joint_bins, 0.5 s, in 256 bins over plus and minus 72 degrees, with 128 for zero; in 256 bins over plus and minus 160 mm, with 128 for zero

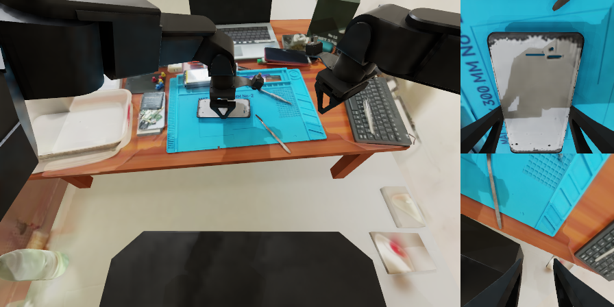R joints -72 43 84 -100 -78 -23 85, 550 -198 129, -1 1 -100, 55 -83 -1, 35. L joints 77 -8 -109 47 70 -45 -56, 644 48 24, -1 0 -100, -100 0 1, 72. Torso joints 320. Base. Camera 218 27 484, 50 0 -87, 0 -100 0

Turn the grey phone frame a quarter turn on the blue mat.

128 128 128 128 128 128 128 89 128 129 127 124 126 127 131 155 128 128 128 128
